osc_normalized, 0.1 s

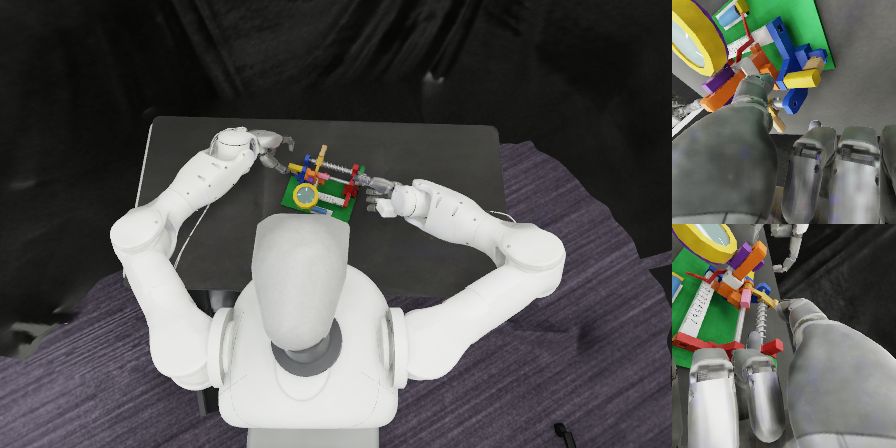R 457 -127 152, 33 93 -16, -10 20 97, 34, tips -40 -78 197, -38 -119 196, -17 -77 100, 3 -78 93, 23 -84 83. L 547 84 112, -16 -34 -93, 99 -11 -13, 65, tips -52 59 201, -51 136 201, -20 75 101, 1 77 96, 18 80 85. Camera -9 -42 1240, 30 -2 -95, -2 -100 1

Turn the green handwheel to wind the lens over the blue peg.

[0.001, -0.006, -0.005, 0.000, 0.012, -0.034, 0.32, 0.000, 0.000, 0.000, 0.000, 0.000, 0.000, 0.000, 0.000, 0.000, 0.000, 0.000, 0.000, 0.000, 0.000, 0.000, 0.000, 0.000, 0.000, 0.000, 0.000, 0.000, -0.41, 0.000, 0.000, 0.000, 0.000, 0.000, 0.000, 0.000, 0.000, 0.000, 0.000, 0.000, 0.000, 0.000, 0.000, 0.000]
